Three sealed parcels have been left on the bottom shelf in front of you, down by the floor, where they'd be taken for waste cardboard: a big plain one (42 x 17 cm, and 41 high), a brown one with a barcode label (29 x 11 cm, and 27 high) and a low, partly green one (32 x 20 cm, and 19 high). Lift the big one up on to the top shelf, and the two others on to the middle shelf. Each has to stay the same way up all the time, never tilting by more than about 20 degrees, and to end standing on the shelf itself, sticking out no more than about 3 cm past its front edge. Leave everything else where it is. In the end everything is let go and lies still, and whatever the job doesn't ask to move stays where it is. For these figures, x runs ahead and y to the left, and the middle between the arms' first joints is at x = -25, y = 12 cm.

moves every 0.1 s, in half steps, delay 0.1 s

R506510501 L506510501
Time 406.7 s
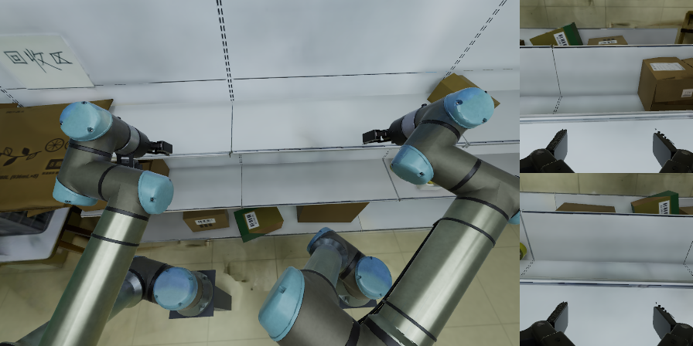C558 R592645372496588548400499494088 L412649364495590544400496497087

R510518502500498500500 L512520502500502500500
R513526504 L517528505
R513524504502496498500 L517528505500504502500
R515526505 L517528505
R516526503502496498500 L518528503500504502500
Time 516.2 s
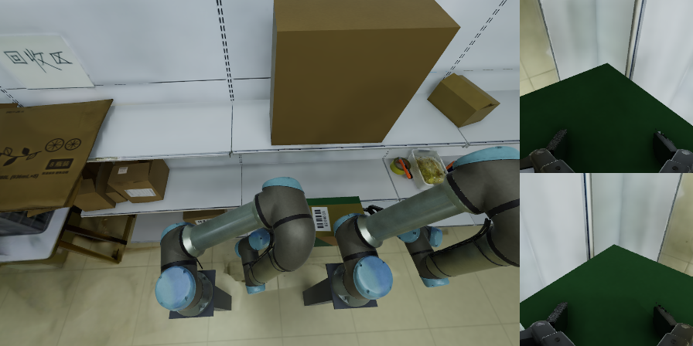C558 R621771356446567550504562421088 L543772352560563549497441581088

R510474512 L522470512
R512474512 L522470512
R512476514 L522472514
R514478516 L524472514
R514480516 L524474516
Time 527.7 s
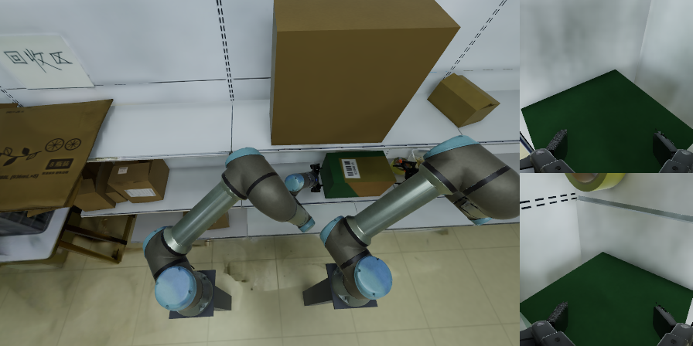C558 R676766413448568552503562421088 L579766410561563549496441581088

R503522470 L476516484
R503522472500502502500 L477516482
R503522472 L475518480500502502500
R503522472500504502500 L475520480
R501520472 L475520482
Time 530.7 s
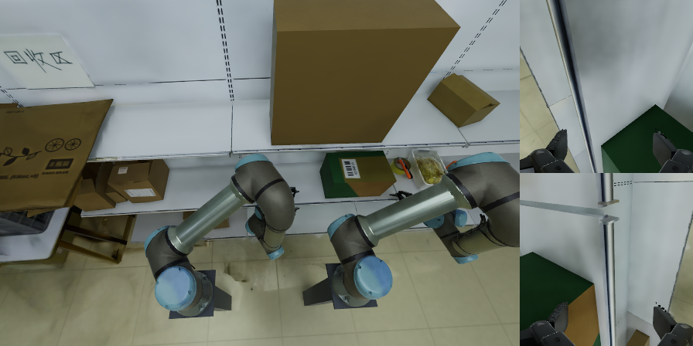C558 R672791382453569555497561421088 L548784385563562548500439579088

R483522483 L473518481
R482522485 L475518482
R480522485 L475518482
R480522485 L475518482
R480520485 L473518479
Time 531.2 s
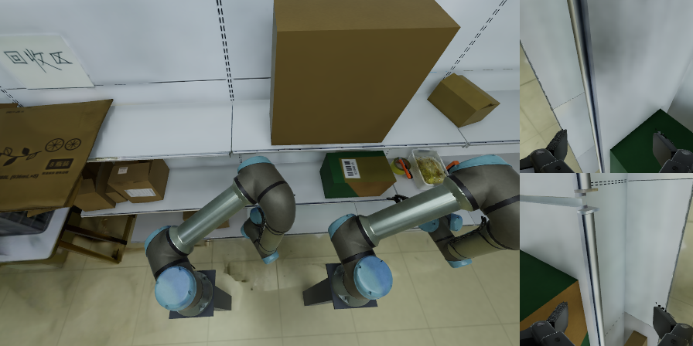C558 R668795379454570555497561421088 L542786381563562548501438579088

R480522487 L473518481
R478522486498500500500 L473518481
R478522486 L472518483500502502500
R478522486 L473520481
R478522488 L473520481
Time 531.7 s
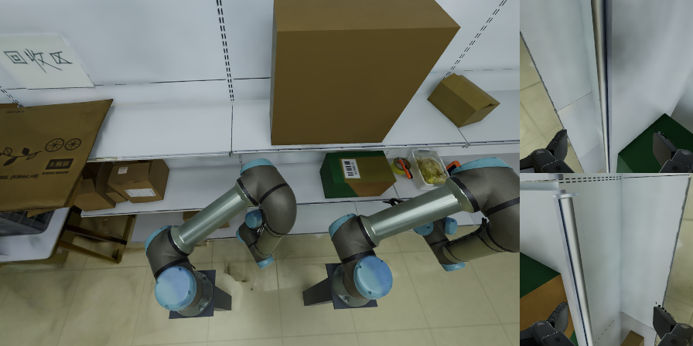C558 R664799376454570555497560420088 L537790377563562547502438579088

R475522490500502500500 L470518483
R475520490 L470518483
R475522490 L470518485500502502500
R475522490498500500500 L472520485
R473522490 L472518485
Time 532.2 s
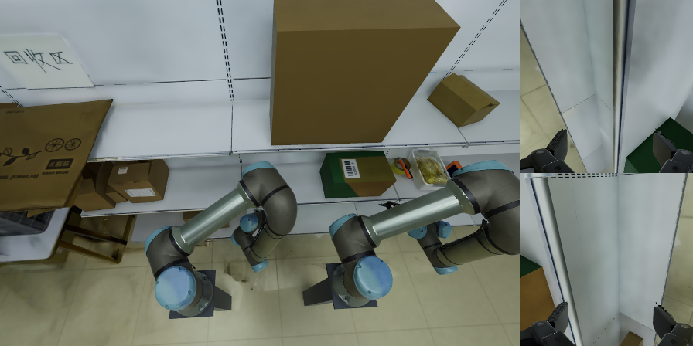C558 R660803374455571555497560420088 L531793373563562547503438579088

R473520491 L470518485
R471520493 L470518485
R473522493 L470520487
R471522493 L470520487500502502500
R473522491 L468518487
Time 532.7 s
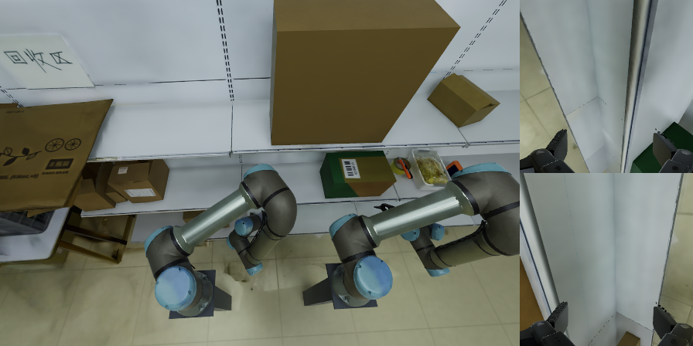C558 R654808372455571554497560420088 L525796370563562546504438578088

R471520493498500500500 L467518489
R471520493 L469518489
R468520495 L469520491
R468522495 L469520489
R468520497 L467520489
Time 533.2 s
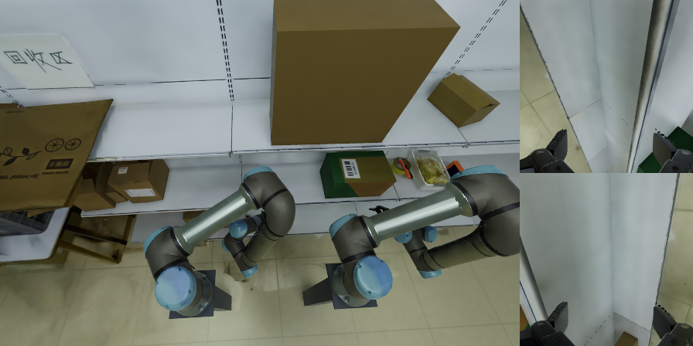C558 R649812371456572554498559419088 L519799368563562546504438578088

R468520497498500500500 L467518489500502502500
R468520499 L467518491
R466520496 L469518493
R466520498 L469520493
R466518498 L469518491
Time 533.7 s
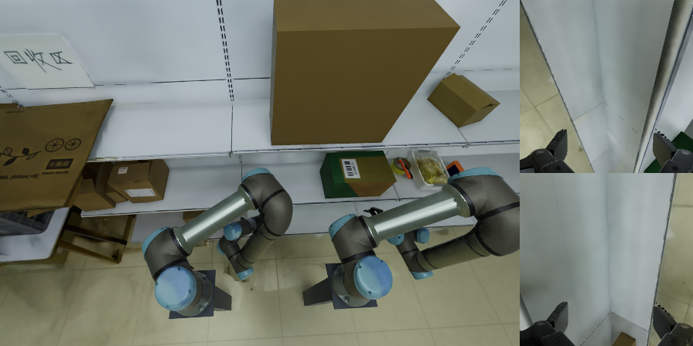C558 R642816371456573553498558419088 L512803366563563546505438578088

R467520501498498502500 L467520492
R466518498 L469518493
R466518498 L466518494
R468518499 L469518493500502502500
R467518501 L469518493
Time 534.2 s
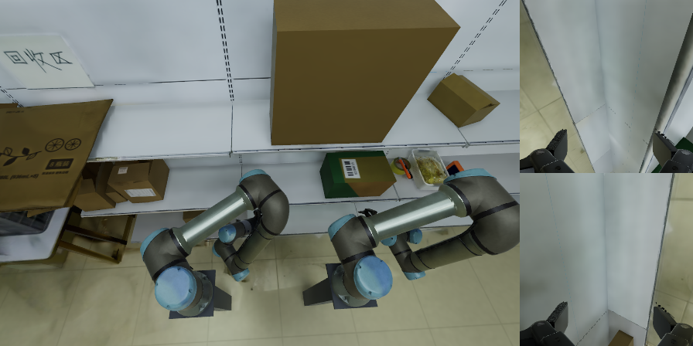C558 R636820370456573552499558418088 L506806365563563545506438578088

R465518500 L470518495
R465518502498500500500 L470518495
R465518502 L468518497
R465518502 L468518495
R465516500 L468518497
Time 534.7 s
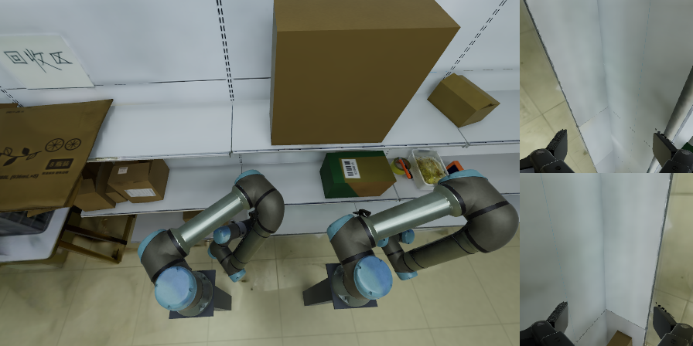C558 R630823371456574551499557418088 L500809364563563545506438578088

R465516502 L470518495
R465516502500498500500 L470518497
R463516502 L470518497498500502500
R465516502 L470518497
R465516502 L470518497
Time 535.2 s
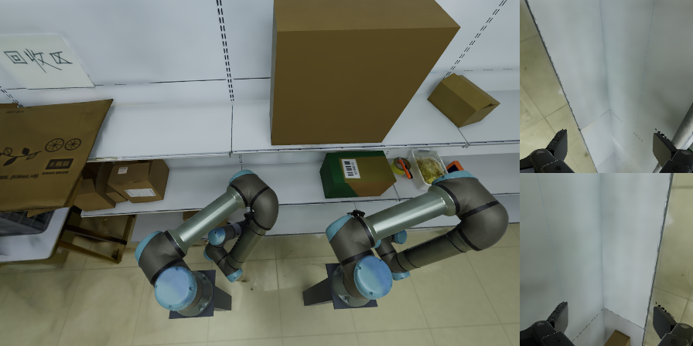C558 R623827371456574551500557418088 L493812364563564545506439579088

R465516502498500502500 L468518497
R465514502 L468518499
R465514502 L470518497
R465514502498498500500 L470518497
R465514504 L470516497
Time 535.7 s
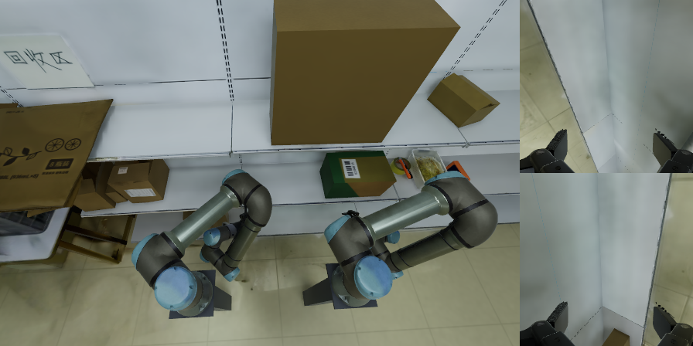C558 R616830372456575550501556417088 L487816363563564545506439579088

R463514504 L470516499
R465516504 L470516499
R465514504 L470518499
R465514504 L468518499
R467514505 L470518499
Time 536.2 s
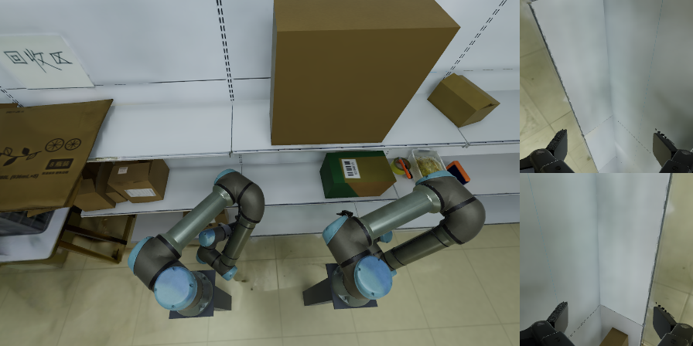C558 R609833373456575550501556417088 L480819363563564545506439579088

R465514504498498500500 L470518499
R467514505 L470518499
R467514505 L470518499500500502500
R467514505 L470518499
R466514507 L470518499
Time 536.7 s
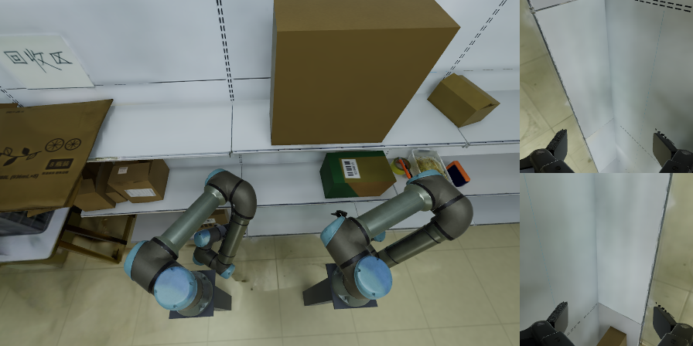C558 R603836374456576549502555417088 L475821364562564545507439579088

R466512507 L468518499498498502500
R466512507500500500500 L468516499
R465512504 L470518499
R465514504498498498500 L469518501
R467514505 L470518499
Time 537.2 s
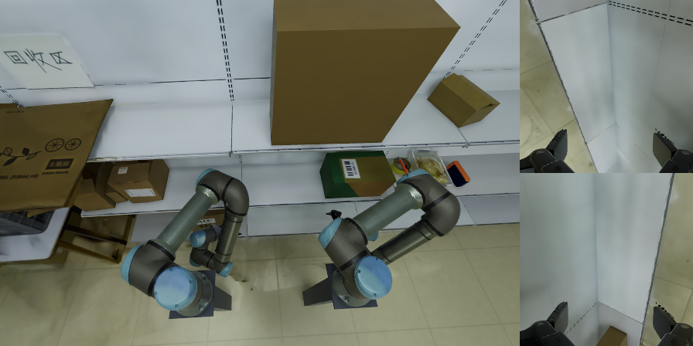C558 R596838376456576548503555417088 L468825364562565545506439579088

R466512507 L470516499500498500500
R466512507 L470516499
R466512507 L469518501
R466512507 L467518501500498502500
R466512507 L469518501
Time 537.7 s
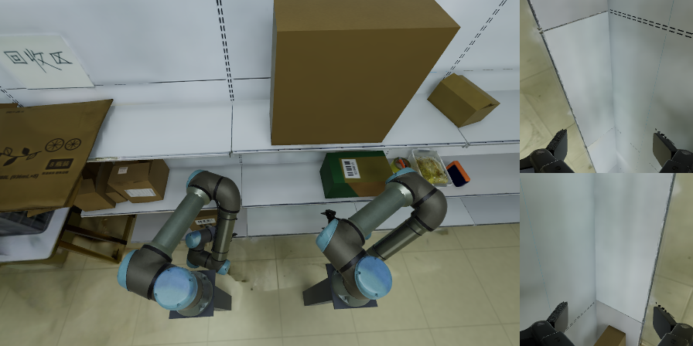C558 R590841377457576548504554416088 L461828365561565546506439579088

R464510506498498500500 L470516499
R467510505 L469516501
R465510504 L469518501500498500500
R467512505 L469518501
R464512506 L470518499
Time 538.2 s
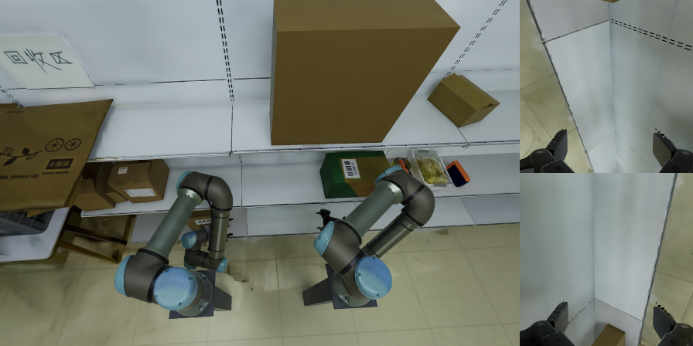C558 R582843379457577547505554416088 L454831366560565547505439579088

R466512507500500498500 L467516501502498502500
R464510506 L467516501
R466510507 L469518501
R466510507498498500500 L469518501
R467512505 L469518501500498500500
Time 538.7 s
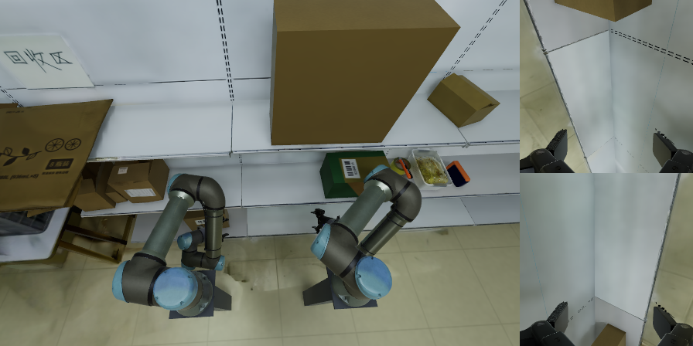C558 R576845381457577547506554416088 L448834366559565548505438578088

R467510505 L467516501
R467510505 L469516501500496500500
R466510507 L469516501
R465510504 L469516503
R466510507500498498500 L469516501502498500500
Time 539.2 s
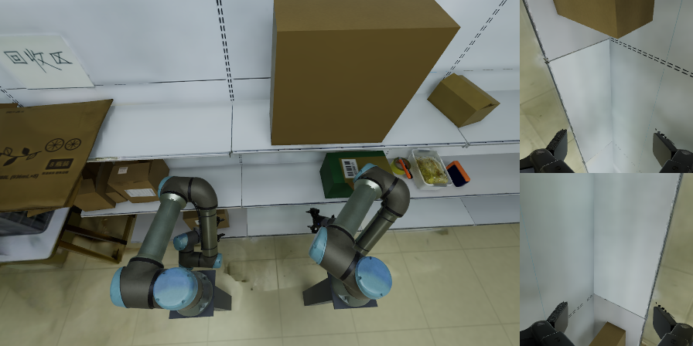C558 R569847383457578546506553416088 L441837367558565549503438578088

R467510505 L469516503
R466510507 L471516503
R467510505 L469516503500498500500
R466510507 L469514503500496500500
R467510505 L469514505
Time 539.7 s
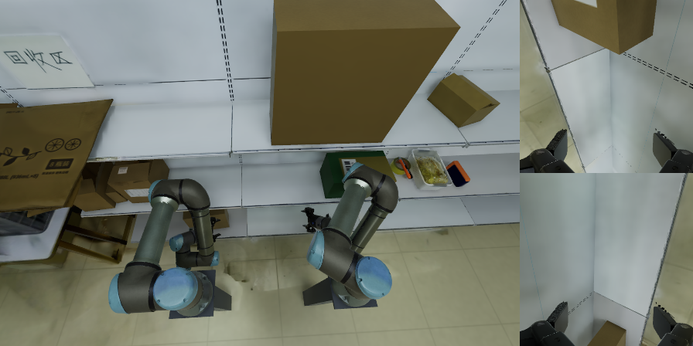C558 R561849385458578546508554416088 L434840368557564551502437577088

R467510505498500498500 L469516503500496502500
R467510505 L469516503
R468510507 L469514503502498500500
R468510507 L469516503
R469510505 L471514505502498500500
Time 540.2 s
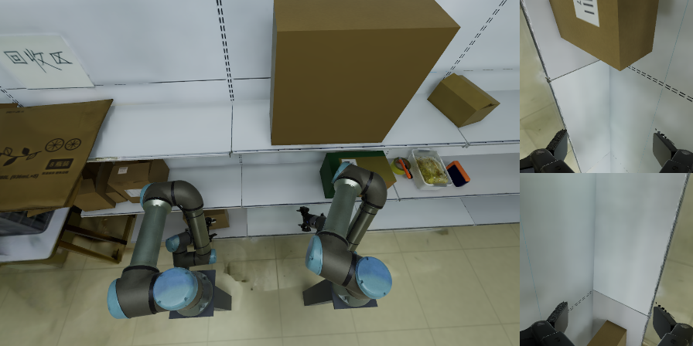C558 R554851387459579546508553416088 L427843370556564553501436577088

R467510505 L471516503
R467510505500498500500 L471516505502496500500
R467510505 L469516505
R469510505 L469516505502496500500
R469510505500500498500 L469516501
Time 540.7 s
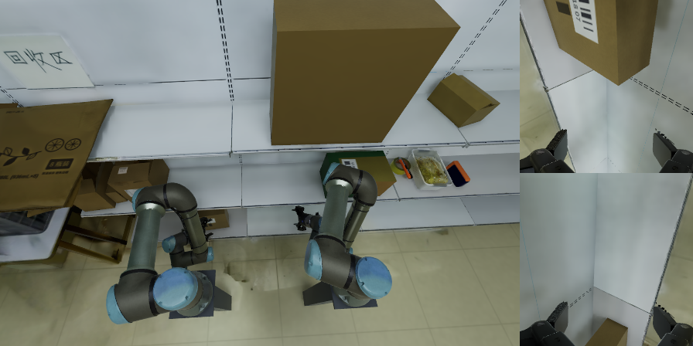C558 R548853389459579545509553416088 L420846371554564555499435576088

R469510505 L471514505
R467510505 L471516503500498500500
R469510505 L471514505502496500500
R467512505 L468514507
R469512505502500500500 L469516503
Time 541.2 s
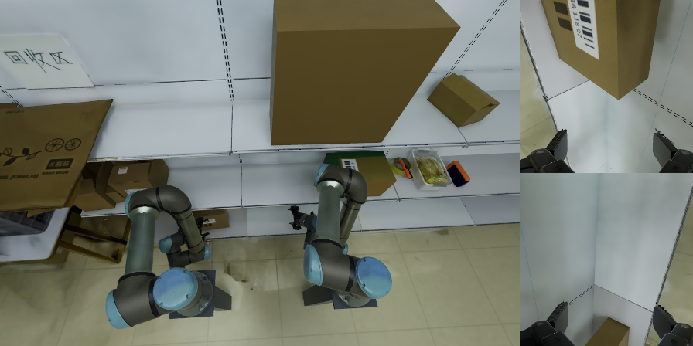C558 R542855390459579546510553416088 L414849373553563557498434575088

R469512505 L469516503502498500500
R469510505 L471512505
R469510505 L470514507502496500500
R469512505500500498500 L471516503
R469512505 L471516505502496500500
